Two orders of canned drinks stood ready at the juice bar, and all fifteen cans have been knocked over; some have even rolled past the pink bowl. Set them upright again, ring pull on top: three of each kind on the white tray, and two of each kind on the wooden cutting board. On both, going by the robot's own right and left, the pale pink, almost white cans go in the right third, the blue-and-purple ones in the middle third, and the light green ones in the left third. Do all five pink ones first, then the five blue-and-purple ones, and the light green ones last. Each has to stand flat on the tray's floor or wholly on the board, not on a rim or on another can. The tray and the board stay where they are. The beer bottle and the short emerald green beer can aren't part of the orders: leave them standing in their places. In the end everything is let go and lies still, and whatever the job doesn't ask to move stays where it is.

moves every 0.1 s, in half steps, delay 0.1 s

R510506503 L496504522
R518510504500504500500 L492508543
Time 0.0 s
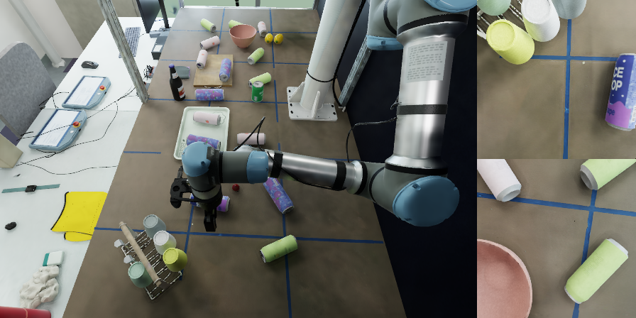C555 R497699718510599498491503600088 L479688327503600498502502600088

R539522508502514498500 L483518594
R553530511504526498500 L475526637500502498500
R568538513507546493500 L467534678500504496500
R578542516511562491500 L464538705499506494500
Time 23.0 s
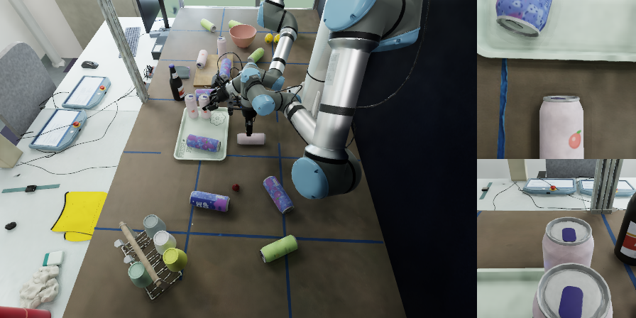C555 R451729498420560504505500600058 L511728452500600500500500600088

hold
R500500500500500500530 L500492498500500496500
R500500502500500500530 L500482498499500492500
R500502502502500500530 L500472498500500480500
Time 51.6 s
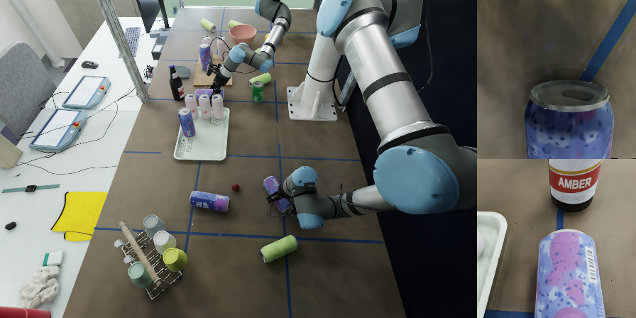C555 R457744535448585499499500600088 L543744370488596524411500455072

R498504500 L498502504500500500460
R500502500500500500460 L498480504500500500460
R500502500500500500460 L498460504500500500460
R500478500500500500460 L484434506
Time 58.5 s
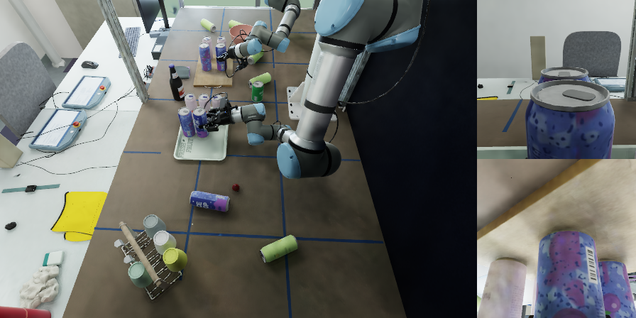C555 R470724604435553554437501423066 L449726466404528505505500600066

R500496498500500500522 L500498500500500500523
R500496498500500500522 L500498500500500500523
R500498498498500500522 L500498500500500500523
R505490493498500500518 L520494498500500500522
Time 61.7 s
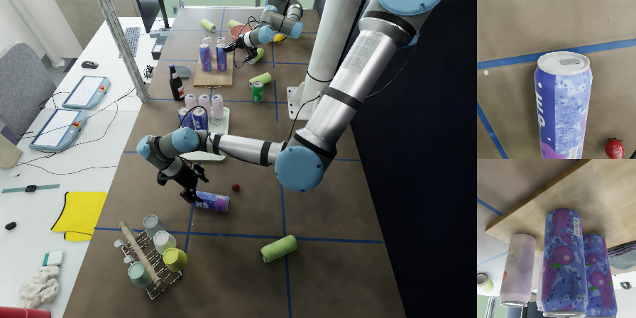C555 R482702593435553554437500423088 L466724364552585489520500598088

L500510500
L500506500
L500504502
hold
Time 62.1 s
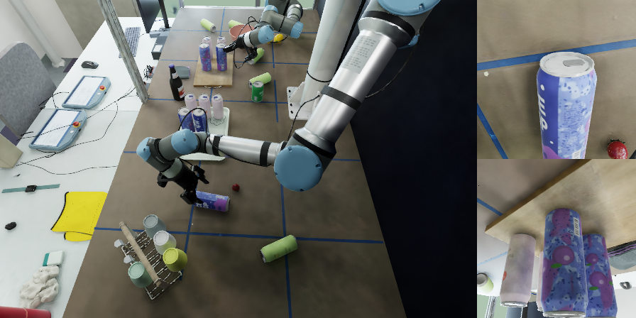C555 R482702593435553554437500423088 L466726364552585489520500598088

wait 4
L502522500
L504544500
L508574499
L512598497
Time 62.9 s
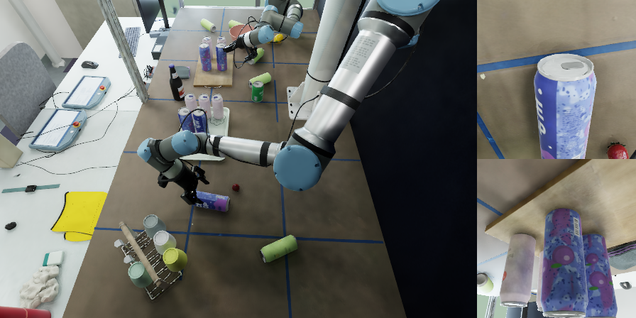C555 R482702593435553554437500423088 L466728364552584489520500598088

L512598497
L512590495
L510570495
L508554497
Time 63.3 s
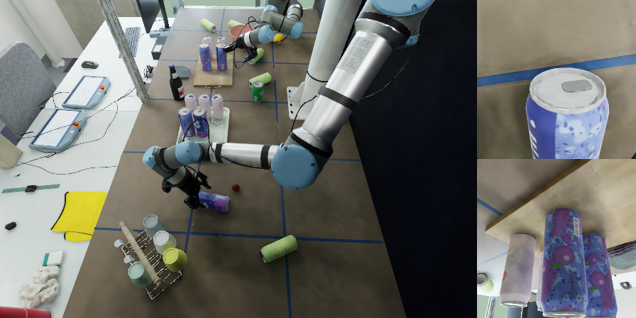C555 R482702593435553554437500423088 L467739364552584489520500598088

L504534500500500500460
L502522500500500500460
L502512500500500500460
L502506500
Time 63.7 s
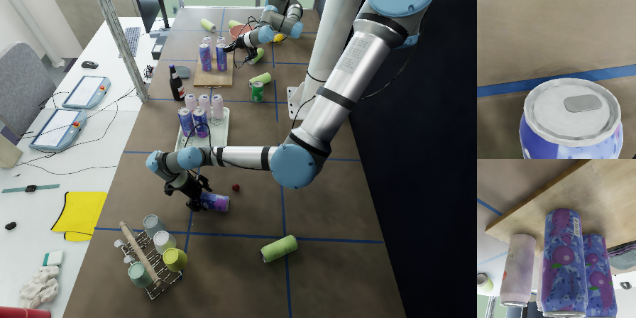C555 R482702593435553554437500423088 L468744364552584489520500598083

L502502500500500500460
L500500498500500500460
L500478498500500500460
L500456498500500500460
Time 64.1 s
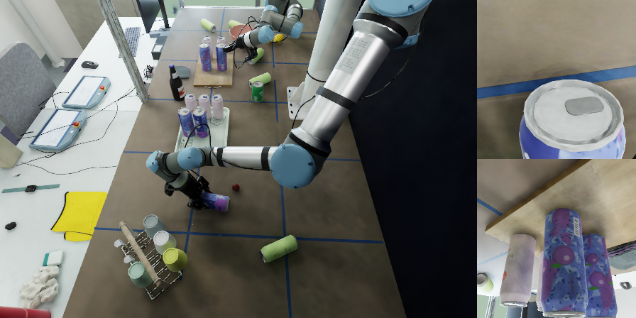C555 R482702593435553554437500423088 L468745364552584489520500598066

L500428498
L500406496
L500412496
L500422496
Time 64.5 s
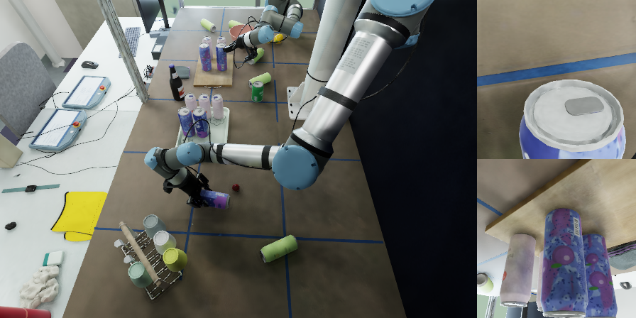C555 R482702593435553554437500423088 L468738364553584489520500598066

L500446496
L500464496
L500480496
L500488496
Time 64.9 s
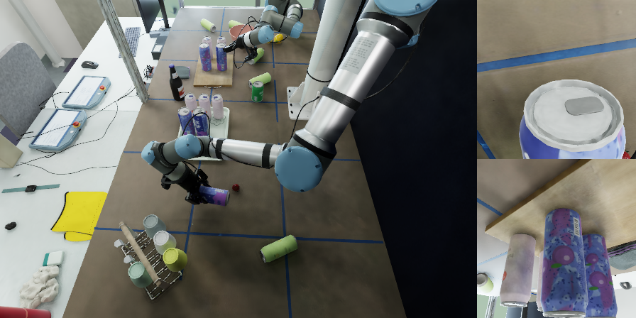C555 R482702593435553554437500423088 L468731365553584489520500598066

L499492494
L499494494
L500496496
L500498496
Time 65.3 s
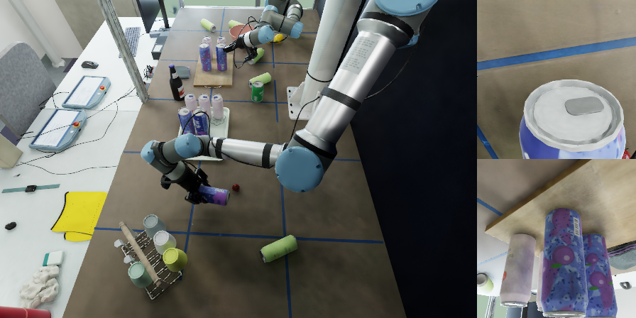C555 R482702593435553554437500423088 L468730364553584489520500598066

hold
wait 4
L500490520500500502490
L502480540
L502458582503500514490
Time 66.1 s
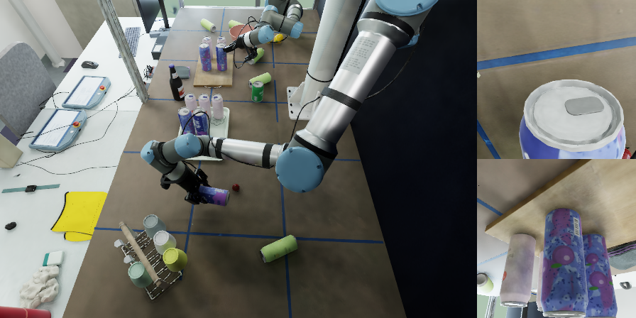C555 R482702593435553554437500423088 L468729364552585489520500598066

L504440620504500524490
L503430650508502541490
L502426669511502555490
L503432677515502569490
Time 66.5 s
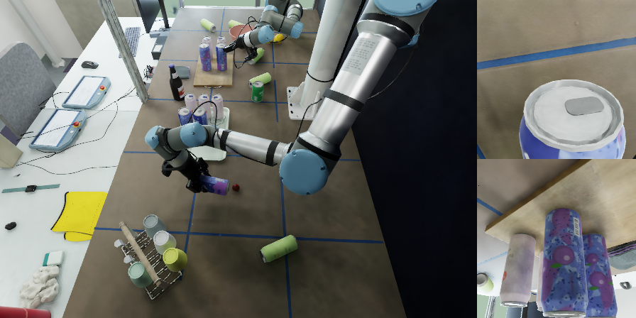C555 R482702593435553554437500423088 L467723376544589490521500598066

L504440681518502579490
L504452681521504586490
L504460681523504590490
L504470681525504594490
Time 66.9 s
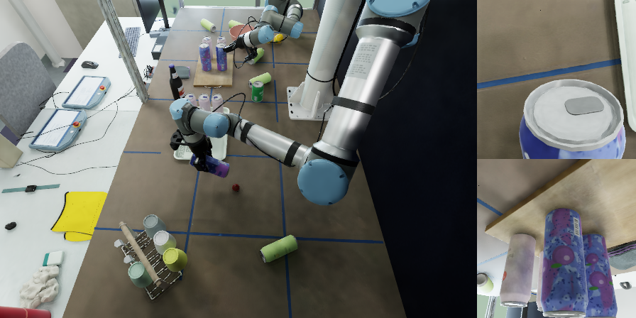C555 R482702593435553554437500423088 L467717396514599495522502598066

L504476681527504596490
L502482681527504596490
L502484681530504598490
L502484685529504596490
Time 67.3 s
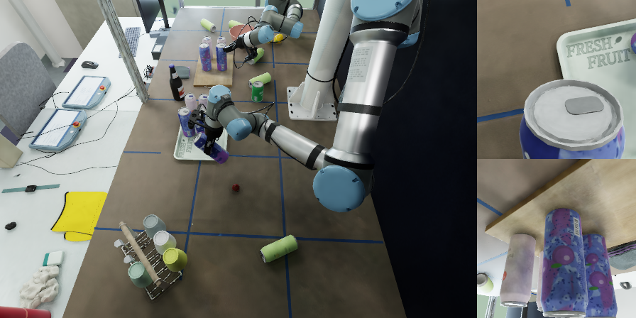C555 R482702593435553554437500423088 L467715417475597504524503597066

L504484686529504594490
L507484690529504588490
L507486694526504584490
L510500686523502572490
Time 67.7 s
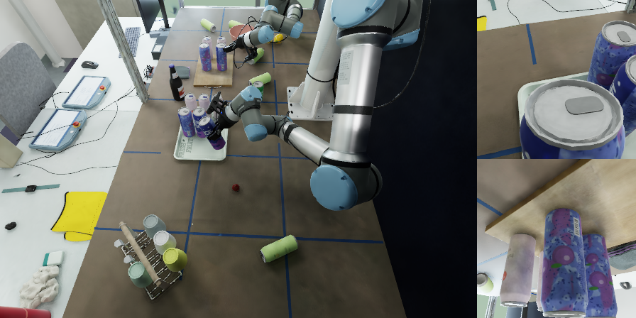C555 R482702593435553554437500423088 L466714439440579514525502597066

L509516676520502560490
L509542638514500543490
L508566604511500531490
L508572565508500517490
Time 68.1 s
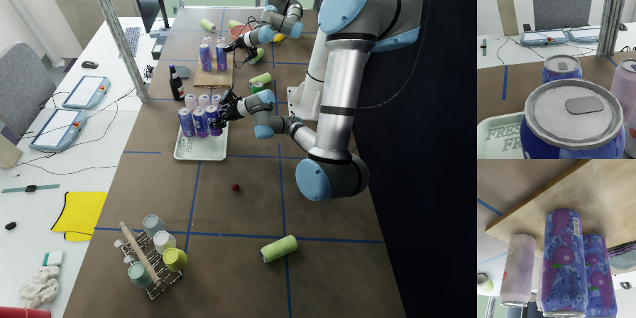C555 R482702593435553554437500423088 L467716459422559521526501597066

L506572540505500510490
L504560522
L503548512
L503532508
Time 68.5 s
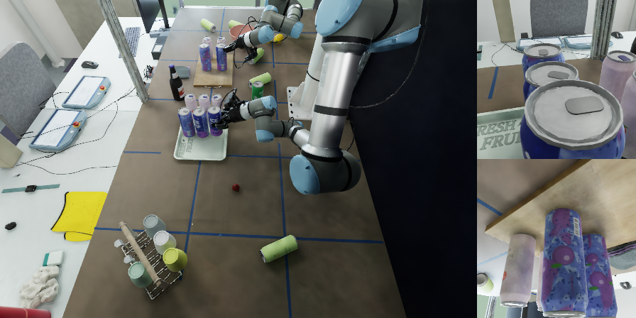C555 R482702593435553554437500423088 L467724465418554522526500597066

L503520506
L503512506
L502506504
L502502504
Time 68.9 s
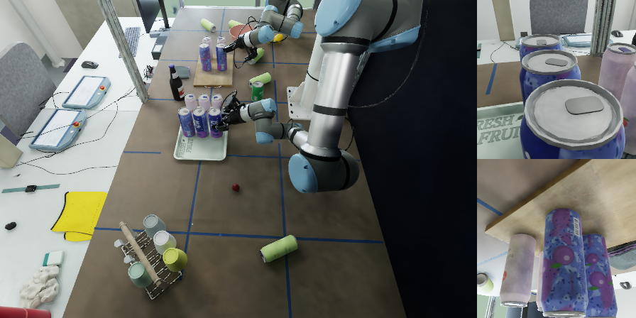C555 R482702593435553554437500423088 L468727465418553522526500597066

hold
hold
hold
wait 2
R494496523 L500498500500500500522
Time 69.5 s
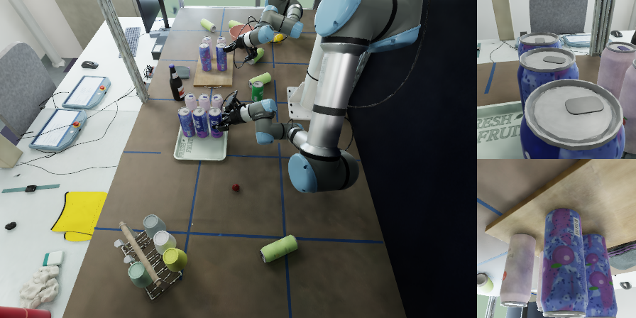C555 R482702593435553554437500423088 L468728466418553522526500597066

R488492543 L498498498500500500522
R473482595498500498500 L498500498498500500522
R460476641496502496500 L498500498498500500522
R447470680493502491500 L506492495498500500522
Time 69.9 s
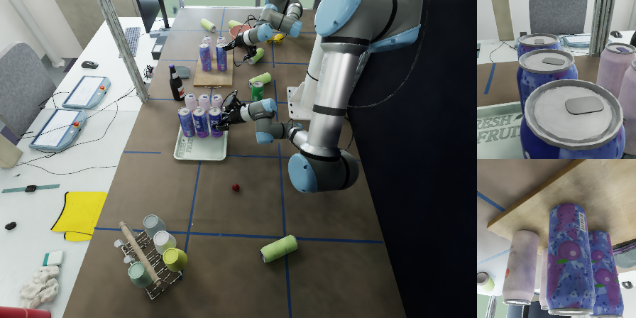C555 R481701598435554553437500423088 L468727466418553522526500597074

R440468705489504487500 L516486494500500500506
R437468719484506481500 L531468489
R436470725482506478500 L547454487
R438476727477508474500 L563436484
